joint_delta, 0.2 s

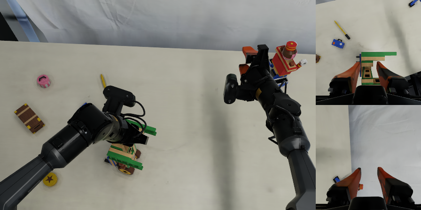R joints -8 94 -65 -84 -13 -6, 487 -255 297, 91 20 -35, 36 1 93, 47. L joints -43 92 -81 2 64 -22, 294 62 220, 30 -16 -94, -32 -95 6, 45. Camera -17 -42 989, 46 2 -89, 4 -100 0

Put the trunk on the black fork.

R500500500500500500499 L507450488499522469501
